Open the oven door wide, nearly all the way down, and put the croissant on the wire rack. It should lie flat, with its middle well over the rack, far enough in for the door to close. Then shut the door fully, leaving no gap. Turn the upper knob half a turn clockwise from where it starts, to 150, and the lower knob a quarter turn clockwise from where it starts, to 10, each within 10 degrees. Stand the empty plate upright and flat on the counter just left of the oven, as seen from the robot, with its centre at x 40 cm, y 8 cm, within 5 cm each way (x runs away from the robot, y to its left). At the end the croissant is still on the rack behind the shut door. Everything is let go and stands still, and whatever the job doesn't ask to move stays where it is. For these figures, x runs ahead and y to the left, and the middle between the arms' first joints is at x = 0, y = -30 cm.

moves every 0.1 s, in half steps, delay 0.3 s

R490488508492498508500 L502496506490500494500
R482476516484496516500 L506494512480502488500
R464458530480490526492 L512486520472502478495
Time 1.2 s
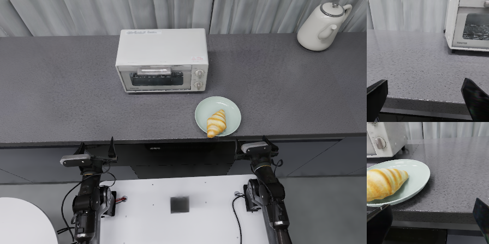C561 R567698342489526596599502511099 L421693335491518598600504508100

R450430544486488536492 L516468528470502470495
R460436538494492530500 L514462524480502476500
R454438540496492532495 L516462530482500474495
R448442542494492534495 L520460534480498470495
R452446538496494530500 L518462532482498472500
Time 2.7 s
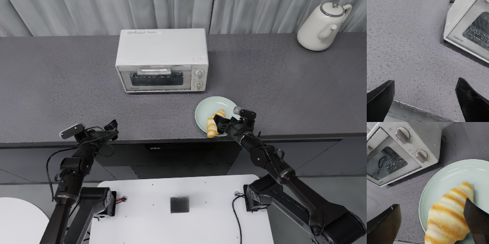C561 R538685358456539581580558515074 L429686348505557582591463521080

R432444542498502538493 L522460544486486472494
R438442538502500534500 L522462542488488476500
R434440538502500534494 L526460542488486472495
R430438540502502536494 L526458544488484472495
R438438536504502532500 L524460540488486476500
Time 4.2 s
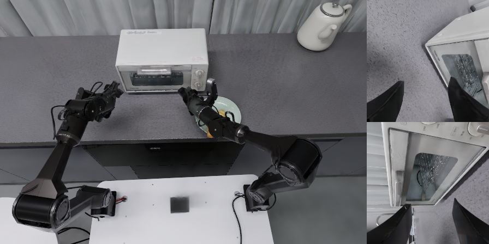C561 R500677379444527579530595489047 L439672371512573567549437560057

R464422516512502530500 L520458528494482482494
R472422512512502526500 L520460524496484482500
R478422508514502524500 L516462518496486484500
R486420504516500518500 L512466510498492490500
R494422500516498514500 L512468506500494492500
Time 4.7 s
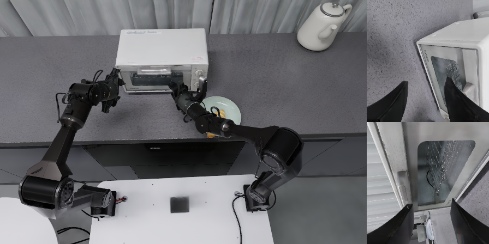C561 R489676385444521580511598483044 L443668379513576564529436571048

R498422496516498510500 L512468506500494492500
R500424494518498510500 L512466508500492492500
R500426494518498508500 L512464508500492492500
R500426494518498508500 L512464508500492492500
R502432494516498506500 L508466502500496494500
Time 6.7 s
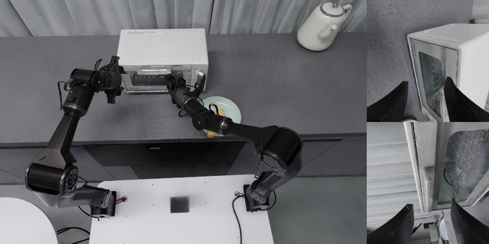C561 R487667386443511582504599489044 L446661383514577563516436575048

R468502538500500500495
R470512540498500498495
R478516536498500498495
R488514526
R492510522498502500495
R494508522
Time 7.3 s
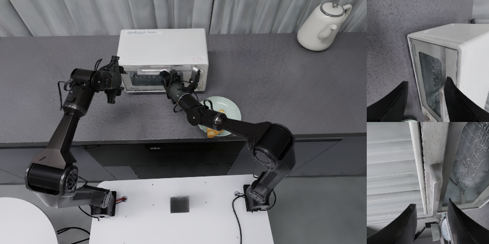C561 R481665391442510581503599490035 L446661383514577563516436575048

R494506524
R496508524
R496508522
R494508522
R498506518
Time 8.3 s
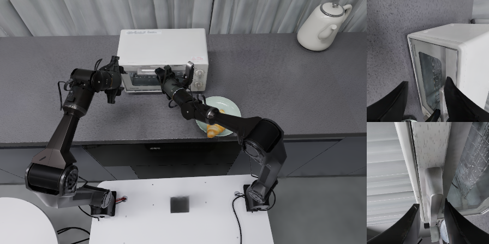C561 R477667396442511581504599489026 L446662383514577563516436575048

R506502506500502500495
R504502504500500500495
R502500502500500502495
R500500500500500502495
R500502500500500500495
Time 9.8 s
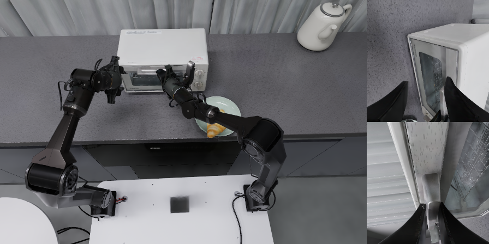C561 R478667397442511581504599489013 L446662383514577563516436575048

R502510462520500502500
R504514454524500502500
R504518450524500500500
R506520450522500500500
R504522454522500500500
R504524458522500502500
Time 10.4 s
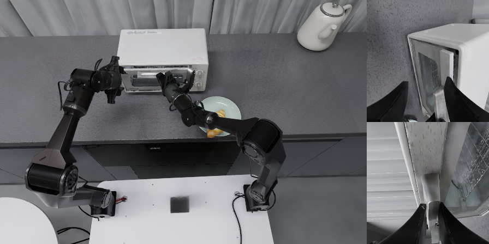C561 R478669392443501582503600501013 L446662383514577563516436575048

R504516472516500502500 L506518516500500500493
R504512482508498502500 L512536532500500500493
R504508490 L516550546500502500493
R504506492 L518560552
R502506492 L512542538500500500492
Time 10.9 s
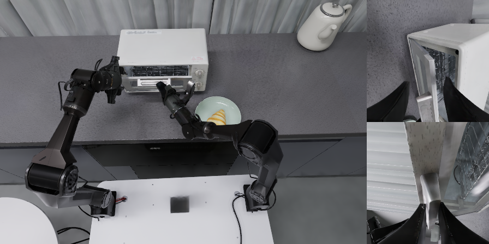C561 R478671386443491581504599514014 L446663384514576563516435575042

R502506492 L508522520500500500493
R504506494 L504506508
R504506496
R504504496
R504504496498500502508
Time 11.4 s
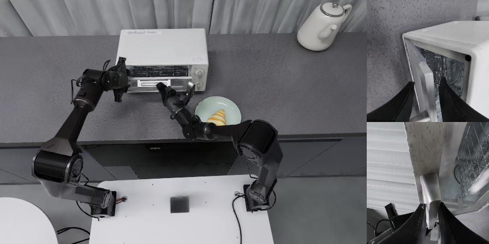C561 R478671385442490581504599515014 L448670390515577563516436575032

R504504496498500502526
R504504498498500502526
R500500500500500502515
R498492502
R498492502
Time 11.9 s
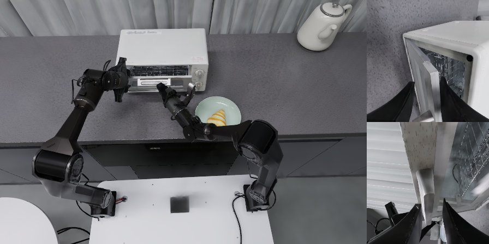C561 R479673384442491581504599513038 L448671391515576563516436575032

R498494502
R498494502
R516500478
R534504454500500498500
R532506456
R548510466490494488508
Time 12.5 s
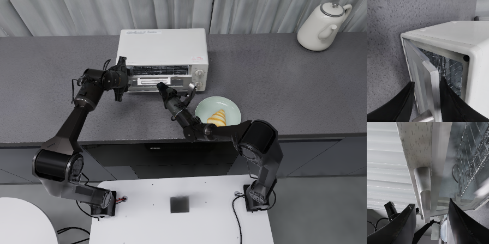C561 R479672384442490581503599514039 L448670391515576563516435574032

R564512472484488476508
R558516480484488476500
R560524480482488468508
R566530480480488462508
R554532486482490466500
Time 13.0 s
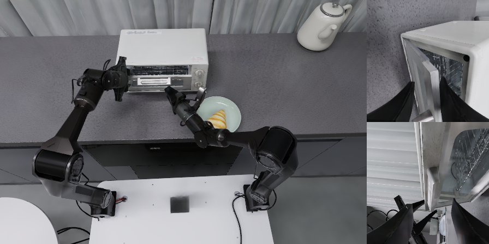C561 R490670376438496579507599510046 L448670391515576563516435575032

R560536484482494462507 L500514476502502500495
R568540482480496456507 L502524452502504500495
R554540488482498464500 L502524456
R558542488482502460507 L502534452502504498494
R564544486484504456507 L504544448504504498495
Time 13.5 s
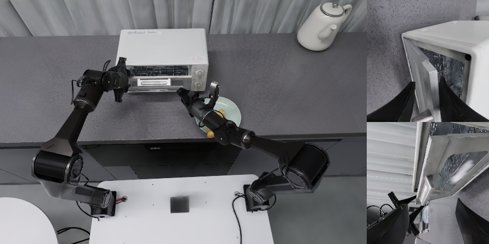C561 R502669371434515574527596504060 L449671388515576563517435574029

R552540490486504464500 L504538460504504498500
R552540490486506460506 L504544462506504498504
R558540488484508456506 L504552460508504498500
R546536494486508466500 L504538472508504498500
R550540492484508462506 L504546476508504498506
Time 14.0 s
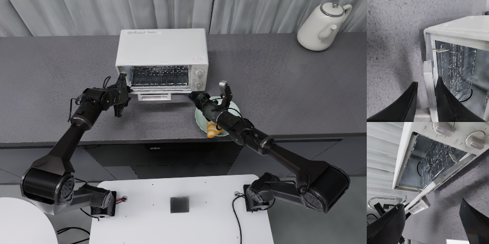C561 R513671367440533573548588500069 L449679377517576563519435574025

R554542488484510458506 L504556476508504498506
R544540492484508464500 L504542486508504498500
R546544488484510460505 L504548490510502496508
R548548482484508456505 L506558492510502496508
R538544486484508464500 L506548498510502496500
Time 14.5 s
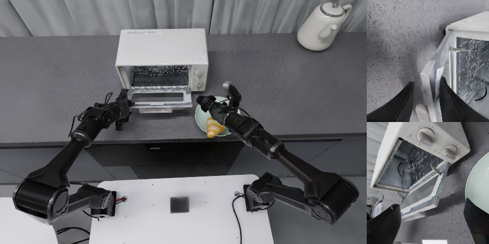C561 R524673364452548574567574495077 L449690369518575564521434572032

R542548484484508458505 L506548504510500496508
R544552480482508452505 L504554512510500496508
R548560474482506444507 L504542514508500496500
R548564474484506440505 L502522514508500498500
R542564474486504438506 L500506512506498498500
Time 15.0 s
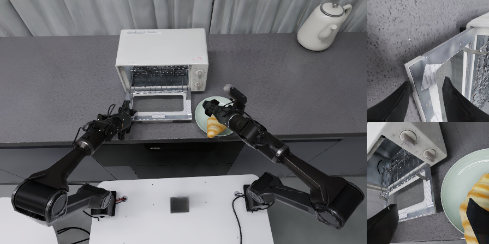C561 R531675359465559572581558492085 L449701366520573565521431570047

R538562478488502440500 L498504512
R534554486488504450500 L498506510
R530554492490504450500 L498506510
R528554494490506450500 L498504508
R528552494492504450500 L498502504
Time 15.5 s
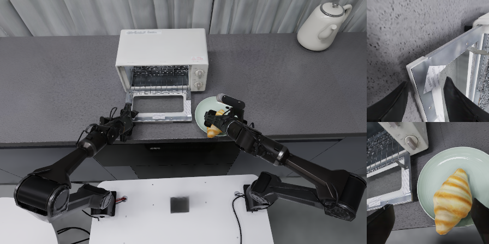C561 R534680353478569569593536494093 L450703366521571567521430568047

R530546496494506454500
R530544498496506454506
R532544498498508452506
R532544498498508450500
R534538502498510456500
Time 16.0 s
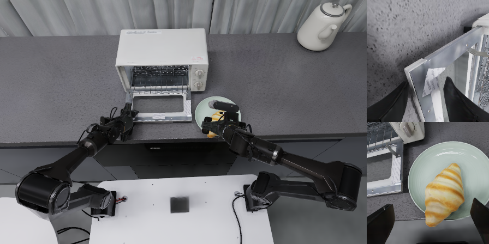C561 R534684350486573567598520500096 L450704367521570568521429567047

R538532506498512464500
R540528510498514468500
R540526510500514470500
R540526510500514470500
R540526510500514470500
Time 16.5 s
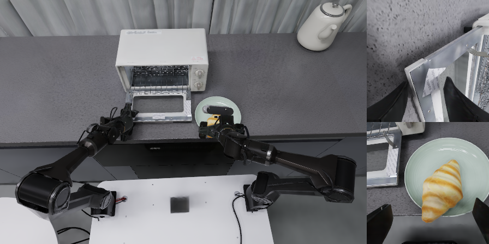C561 R533686349490574567599511503098 L450704367521570568521429567047

R536524506498512474500
R530516502498510480500
R524510500498508488500
R516504500500504492500
R508502500
R504500500
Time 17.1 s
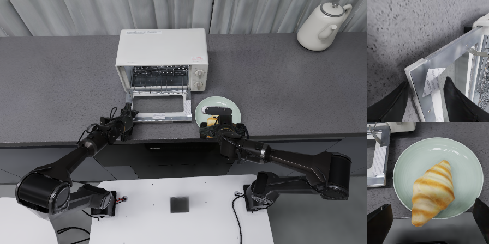C561 R536689350501574567600500499098 L450704367521570568521429567047

hold
hold
hold
R498520512
R494538524500502500500
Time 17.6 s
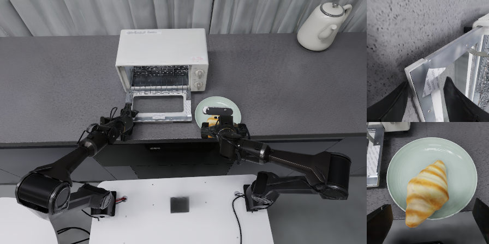C561 R537689350503574567600498498098 L450704367521570568521429567047

R490552534
R486556536500502504500
R488538526
R490530522
R494526522
R496528524
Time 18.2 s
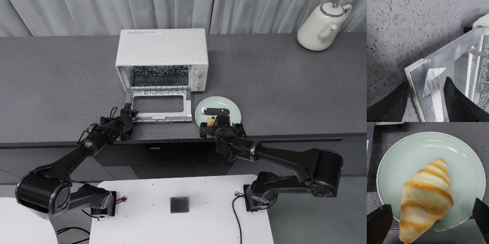C561 R537697355506574567600496496098 L450704367521570568521429567047

R498526520
R498520518
R498512512
R500508510
R500510508
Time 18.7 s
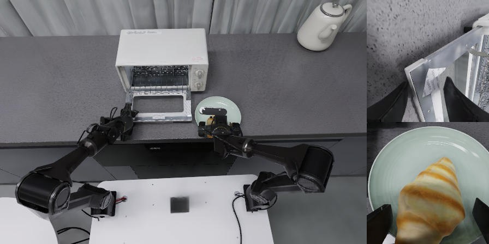C561 R536704359505574567600496496098 L450704367521570568521429567047

R502512510
R502512510
R502510510
R500506506500502504495
R500504502498502504495
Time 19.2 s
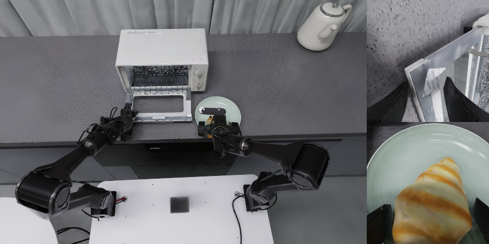C561 R536706361505574567600496497098 L450704367521570568521429567047

R502502498498502504495
R504502498498502502495
R504502496498502502495
R502500498498502502495
R502498498498502502495
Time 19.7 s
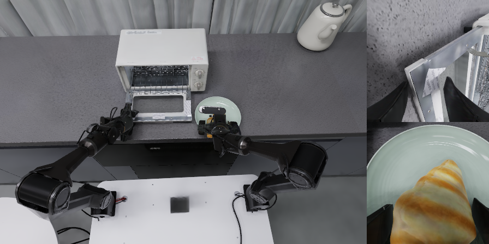C561 R536707362504574567600497496091 L450704367521570568521429567047

R502498498500502502495
R500498500500502502495
R500496500500500502495
R500496500500500502495
R500498500500500502495
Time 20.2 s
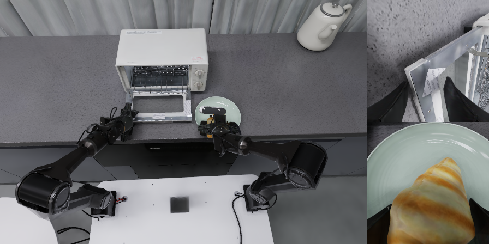C561 R536708362505574567600497496083 L450704367521570568521429567047

R500496500500500502495
R500496500500500502495
R500498500500500500495
R498498500502500500495
R498498500502500500495
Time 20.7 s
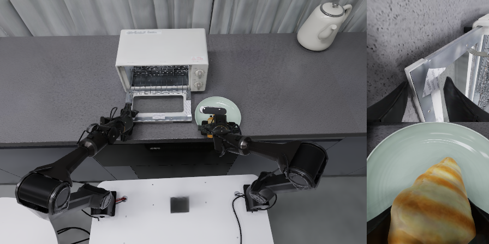C561 R537707362505575566600498495076 L450704367521570568521429567047

R498500500500500500495
R498500500500500500495
R498500500502500500508
hold
hold
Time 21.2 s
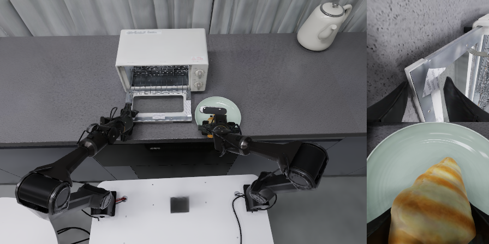C561 R537707362504575566600498495072 L450704367521570568521429567047

hold
hold
hold
R502474498
R502448496
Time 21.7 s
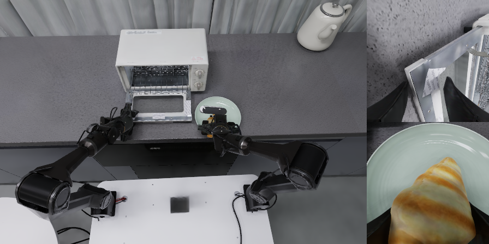C561 R536707362504574567600499495072 L450704367521570568521429567047

R492420498504498500500
R482406500506496504500
R448406512512490506500
R416408522518486506500
R402430528518486504500
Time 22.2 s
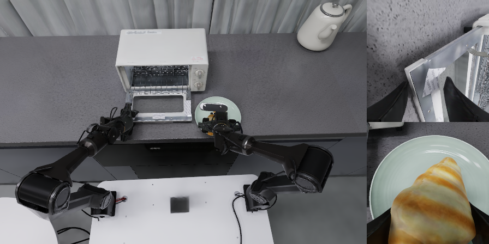C561 R536698362504573568600499496072 L450704367521570568521429567047

R402452530516488500500
R408466530514490498500
R434474524510492498500
R432476524510494500500
R426476526512494500500
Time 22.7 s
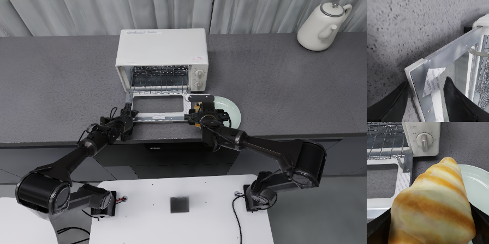C561 R519686366498566575600500503072 L450704367521570568521429567047

R414474528516494500500
R434476522514494500500
R434474522514496502500
R432474524514498502500
R430472526514498502500
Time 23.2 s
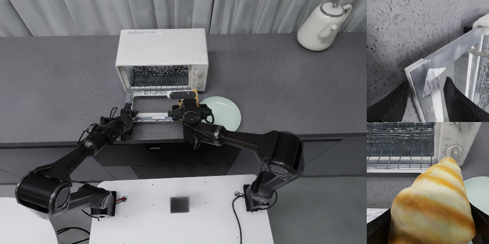C561 R504685370496562578600497507072 L450704367521570568521429567047

R436472524514496502500
R460472516512498504500
R468470514512498504500
R472468514512500506500
R472466514512500506500
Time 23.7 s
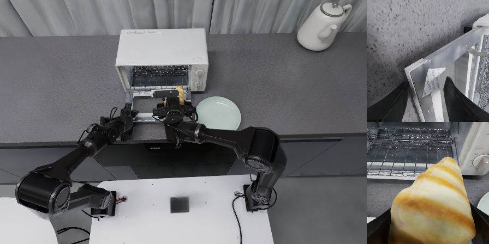C561 R492685374496559581600495508072 L450704367521570568521429567047

R476466512510500506500
R480466512510500506500
R482464512510498506500
R482464510510498506500
R482462510510498506500
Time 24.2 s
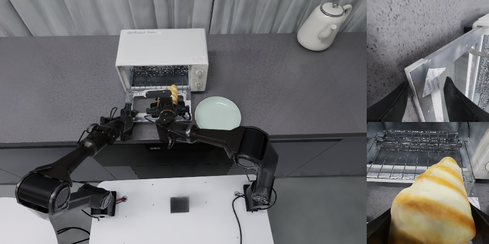C561 R486686376496557582600495508072 L450704367521570568521429567047

R486462508510500506500
R492462508510500506500
R498462506508500506500
R500460506508500506500
R502460506508500506500
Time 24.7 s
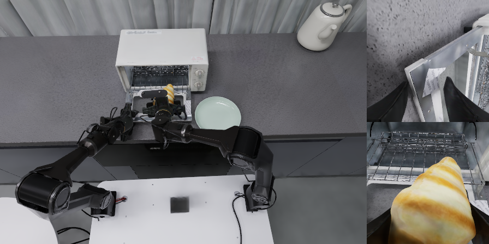C561 R483687376496555583600495508072 L450704367521570568521429567047

R502460506508500506500
R502466504506498506500
R502470502504500506500
R502478502
R500490500
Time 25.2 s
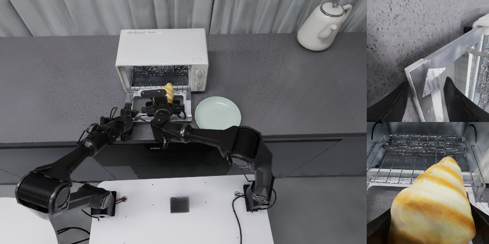C561 R483685377496554584600495508072 L450704367521570568521429567047

hold
hold
hold
R498502526502500500500
R494504550504502500500
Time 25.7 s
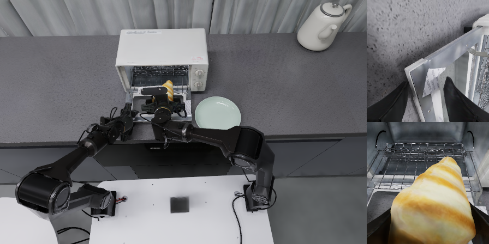C561 R483682377494553585600497508072 L450704367521570568521429567047

R490506574
R486514586502502498500
R484518590502502496500
R482518588
R486514560502498498500
R486512554502498500500
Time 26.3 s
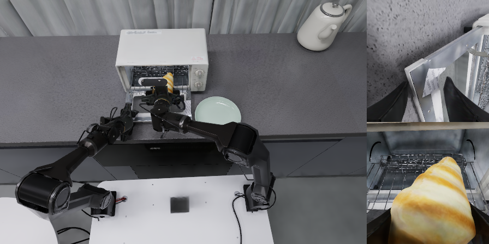C561 R482681390498550587600498504072 L450704367521570568521429567047

R486510550
R484506554
R488506540500498502500
R488510532
R488512526
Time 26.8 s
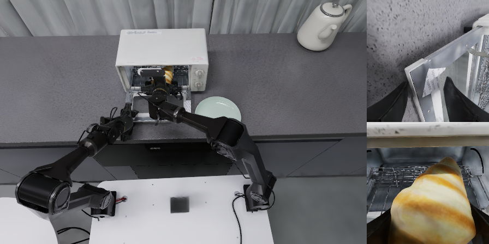C561 R481683401501548588600496501072 L450704367521570568521429567047

R490512524
R490510522
R490510516
R490512512
R490514510
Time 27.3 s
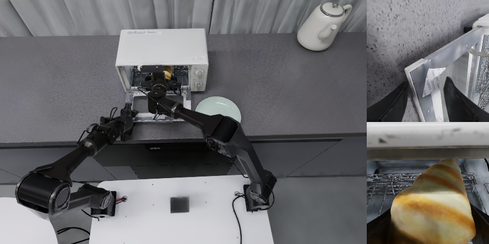C561 R480686407502548588600495500072 L450704367521570568521429567047

R490514510500496504500
R492508508
R492504506
R494498506500496506500
R494496506500496506500
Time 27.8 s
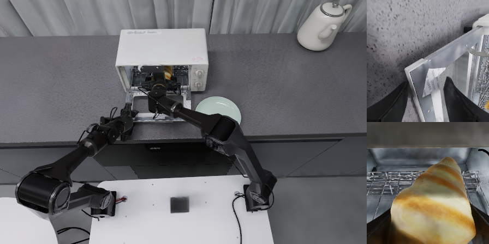C561 R480689409503548587600495500072 L450704367521570568521429567047

R494496504500496504500
R494496504
R494496504
R496496502
hold
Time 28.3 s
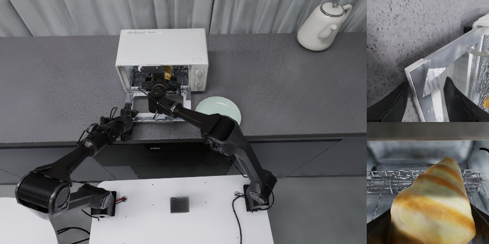C561 R480689409502548588600495501072 L450704367521570568521429567047

hold
hold
hold
R500498500500500502527
R500498500500500502527
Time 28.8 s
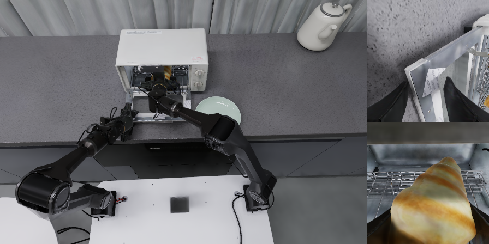C561 R479689409500548588600496502072 L450704367521570568521429567047

R500498500500500502516
hold
hold
hold
hold
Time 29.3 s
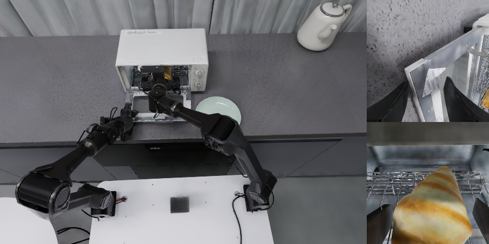C561 R479689410500548588600496502098 L450704367521570568521429567047

R502488476
R502476454
R502468430
R500464416
R510470412498498498500
R522474414496496498500
R522488440496498496500
